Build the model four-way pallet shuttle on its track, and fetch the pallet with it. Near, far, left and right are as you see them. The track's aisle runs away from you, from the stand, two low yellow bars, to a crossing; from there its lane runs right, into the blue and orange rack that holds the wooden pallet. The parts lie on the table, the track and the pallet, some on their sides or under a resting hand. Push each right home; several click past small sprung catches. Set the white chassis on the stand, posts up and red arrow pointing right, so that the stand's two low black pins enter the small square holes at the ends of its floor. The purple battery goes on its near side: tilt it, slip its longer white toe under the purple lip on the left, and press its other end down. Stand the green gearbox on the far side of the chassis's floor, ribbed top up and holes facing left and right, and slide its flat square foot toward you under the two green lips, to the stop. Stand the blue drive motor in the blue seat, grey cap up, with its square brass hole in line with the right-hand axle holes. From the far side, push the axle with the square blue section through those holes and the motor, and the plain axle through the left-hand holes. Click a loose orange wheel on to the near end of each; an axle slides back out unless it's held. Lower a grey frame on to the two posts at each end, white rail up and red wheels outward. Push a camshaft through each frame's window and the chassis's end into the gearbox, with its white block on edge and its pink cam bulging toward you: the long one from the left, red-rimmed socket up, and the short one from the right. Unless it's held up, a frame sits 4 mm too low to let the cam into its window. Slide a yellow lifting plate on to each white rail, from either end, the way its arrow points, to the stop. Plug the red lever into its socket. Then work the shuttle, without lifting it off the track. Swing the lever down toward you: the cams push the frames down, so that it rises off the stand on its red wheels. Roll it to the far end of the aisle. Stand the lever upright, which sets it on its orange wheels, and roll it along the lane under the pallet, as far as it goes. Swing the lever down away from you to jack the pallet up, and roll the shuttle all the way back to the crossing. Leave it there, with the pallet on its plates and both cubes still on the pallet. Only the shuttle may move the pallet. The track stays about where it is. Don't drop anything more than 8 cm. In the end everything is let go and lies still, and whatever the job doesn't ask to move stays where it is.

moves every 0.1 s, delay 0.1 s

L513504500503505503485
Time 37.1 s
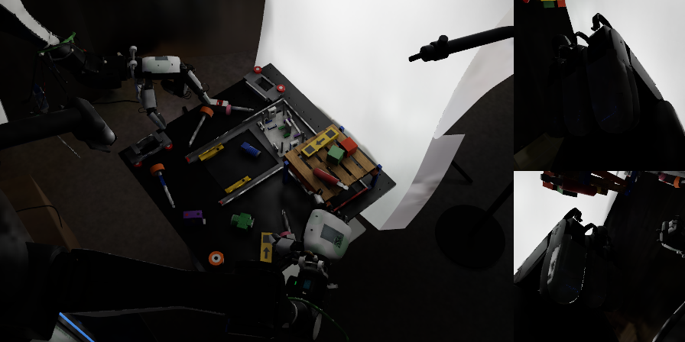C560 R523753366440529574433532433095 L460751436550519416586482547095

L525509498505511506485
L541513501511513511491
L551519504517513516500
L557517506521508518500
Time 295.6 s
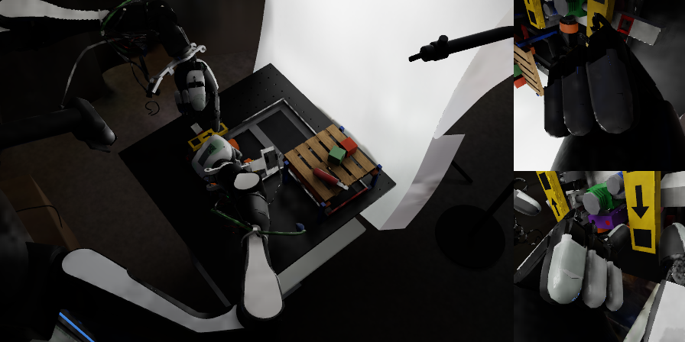C560 R486764396490599496557503418030 L474742426562496422525596516087

hold
R498489500500499500500
R497478501
R504469503504502498532
R512466503506506497532
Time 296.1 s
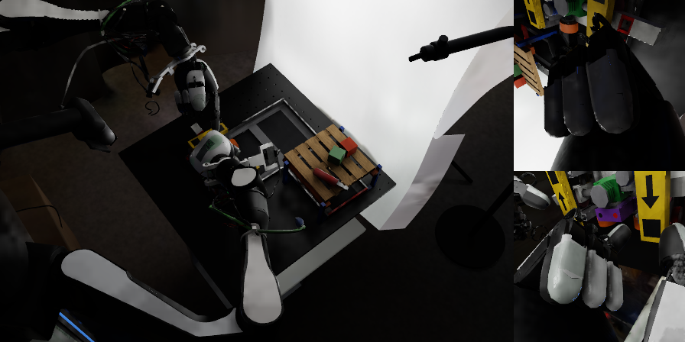C560 R485757397489599497557504418036 L474742426562496422525596516087

R523475500508516497526
R533483501511524496515
R541491497510531494510
R545496495508534494507
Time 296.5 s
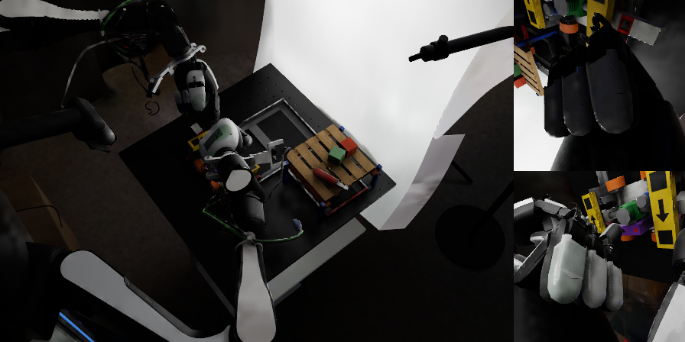C560 R496749398494599512531513406056 L474742426562496422525596516087

R546496497506533490506
R546495499503534489505
R541500497497536494505
R540500499494534492505
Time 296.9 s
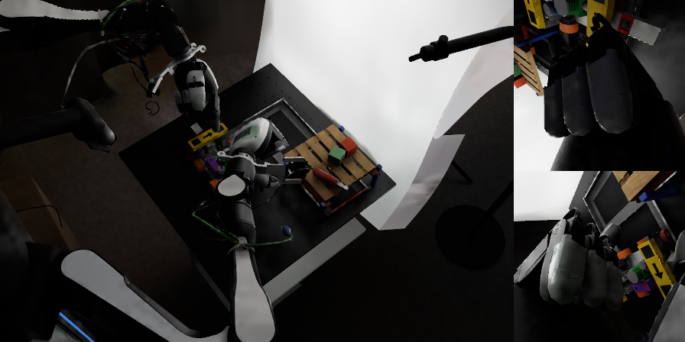C560 R516747396519597513489516402058 L474742426562496422525596516087

R534499502490532493505
R532498504487530493505
R519499507488524497500
R510499508490518498500
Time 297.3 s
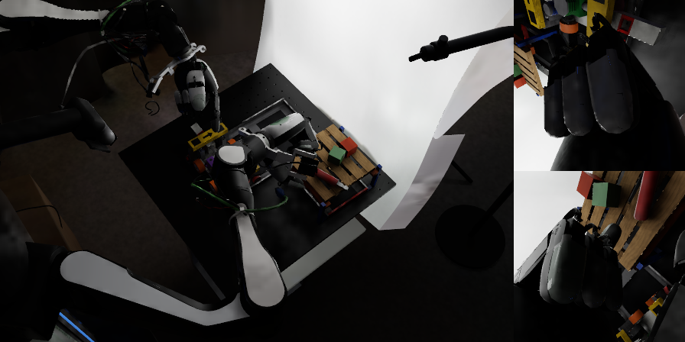C560 R530746394529595491454506411058 L474742426562496422525596516087

R501500508494509499500
R497501507498503500500
R497501504
hold
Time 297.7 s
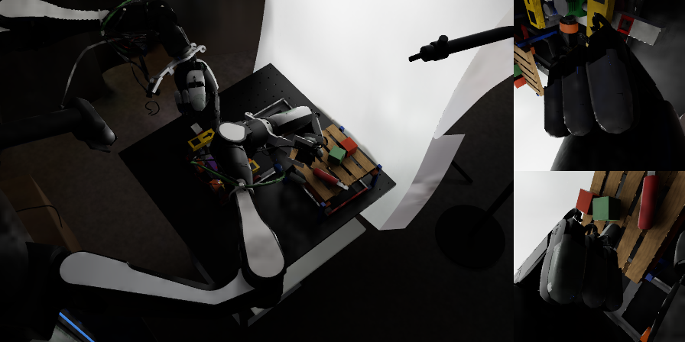C560 R531746396529594481444500417058 L474742426562496422525596516088

hold
hold
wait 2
R507502502497500495472
R515503503493500490472
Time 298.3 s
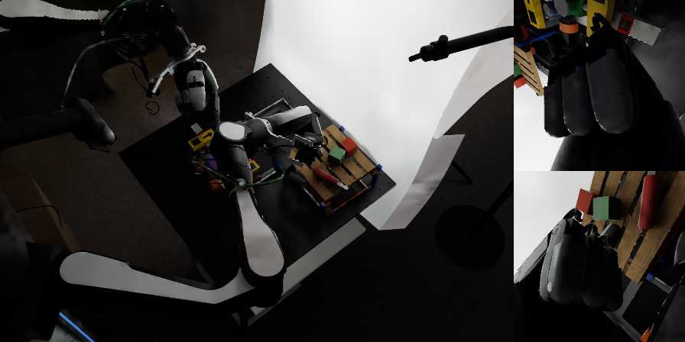C560 R532746396530593480444501417055 L474742426562496422525596516088

R515511504492500489480
R510518505494500491493
R504514504496500495500
R499513503
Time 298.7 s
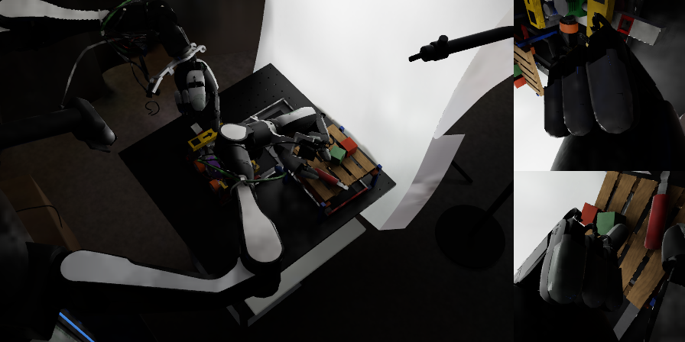C560 R537750397540587472443500418036 L474742426562496422525596516088

R498512503
R499513501
R500511500499499500500
R500508500
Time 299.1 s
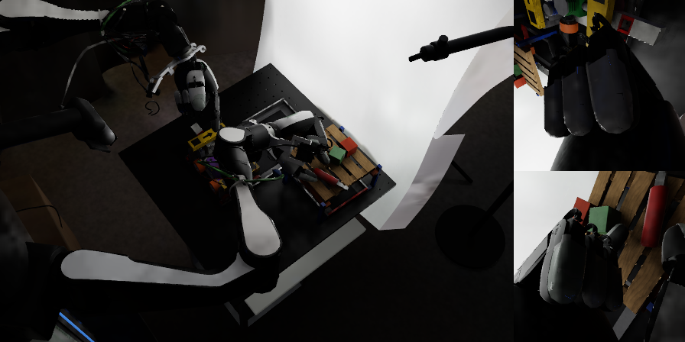C560 R537754398541587472443500418036 L474742426562496422525596516088

R500508500
R500508500
R500507500500499500486
R500504500500499500486
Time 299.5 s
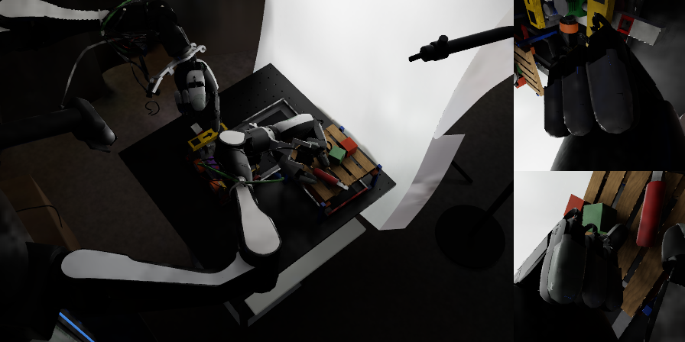C560 R537756398541587472443500418032 L474742426562496422525596516088

R500504500500499500490
R500505500
R500504499499500500480
R500503499499500500480
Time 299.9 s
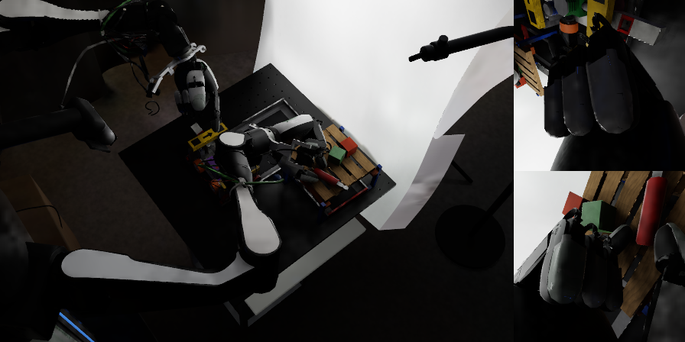C560 R537757398541587473443501418016 L474742426562496422525596516088

R500502499499500500489
R500502499499500500489
R500502499500500500489
R500502499
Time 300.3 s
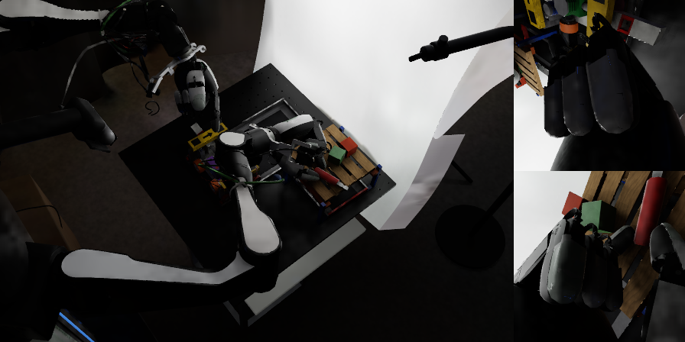C560 R537757398541587472443501418016 L474742426562496422525596516088

R500502499
R499502499
hold
hold
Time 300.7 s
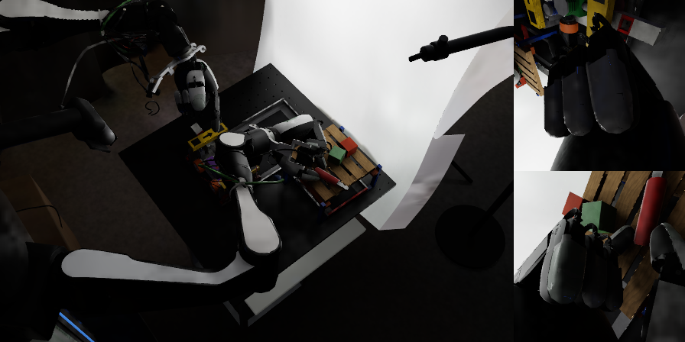C560 R537757398542587472443501418015 L474742426562496422525596516088

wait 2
R500491499 L492502510
R499480499 L483505521500499500500
R492470503504501503490 L473508530
R488462508509501505490 L465511537501497501500
R475466514516501510490 L462510538500497501500
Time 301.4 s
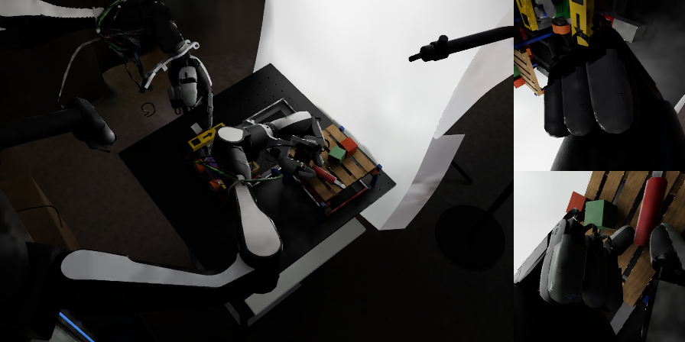C560 R534750399537590475443500418015 L465745434560496420527595515088

R464472517520502514490 L462509537500497501500
R456481520522501517490 L469507532500497501500
R453486522523501517490 L475506527500497501500
R452490522523501517490 L487503515
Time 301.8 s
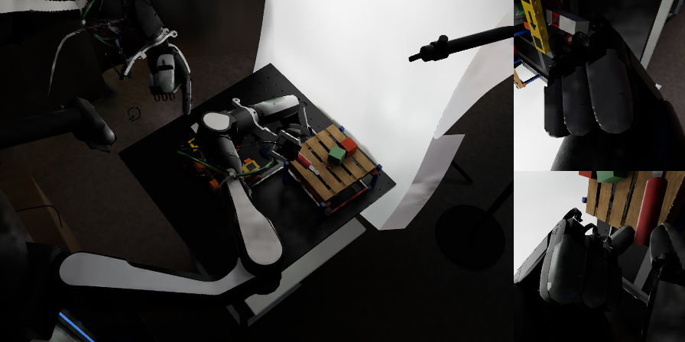C560 R517744406513599503438510422015 L453748446561496421526595516088

R451492523522501516490 L495501506
R451493522522500515490
R452494522522501515490
R450495522522500515490
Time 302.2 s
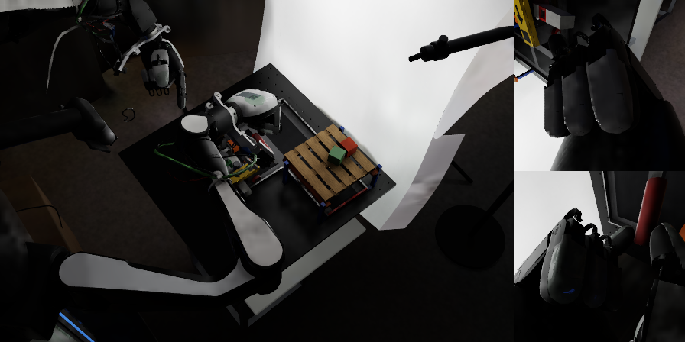C560 R498743415488593535431517429015 L451748448563497422525595517088

R450497521521500515490
R450497522522500515490
R449496522522500515490
R451497521521500514490
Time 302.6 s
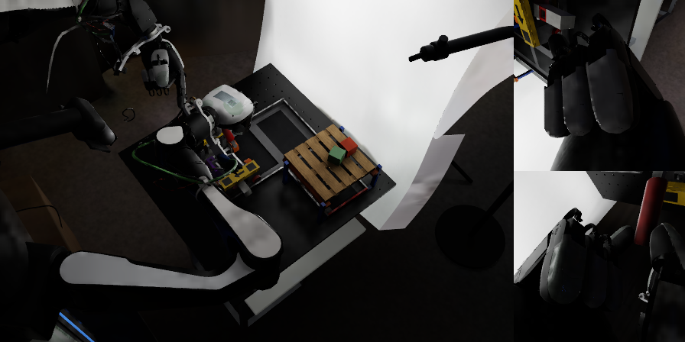C560 R481743422470575559425520437015 L451748448563497422525595517088

R453498520520500514490
R467505516514499509490
R480510512509499504490
R492511508505499501490
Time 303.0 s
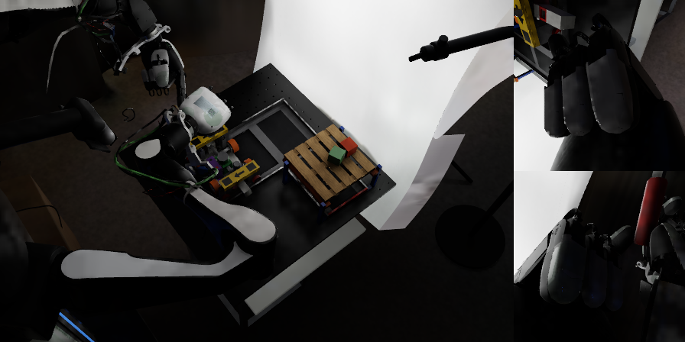C560 R465746429458552574421519442015 L451748448563497422525595517088

R499511506
R501504504
R501499503
R500495503
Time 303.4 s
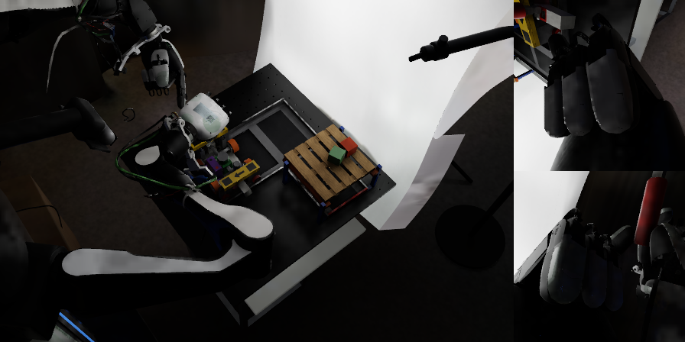C560 R465750429458551575421519442015 L451748448563497422525595517088

R500494504
R501494504
R501495503
R501495502
R500496502
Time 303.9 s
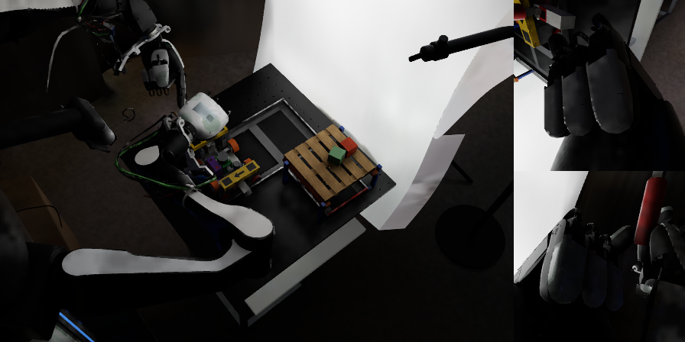C560 R465749430458551575421520442015 L451748448563497422525595517088

R500498501
hold
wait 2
R502502499501501499490
R503504498503501497490
